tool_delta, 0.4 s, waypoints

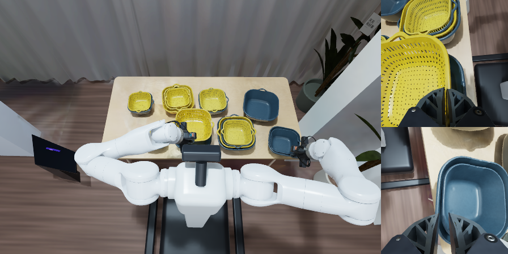R 538 1119 433, -20 93 31, 18 -27 95, 12. L 12 1073 486, 50 83 25, 0 29 -96, 2. Camera 1240, 0 89 46, 100 0 0

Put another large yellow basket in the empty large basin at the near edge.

R500500500500500500501 L479517539499500499498
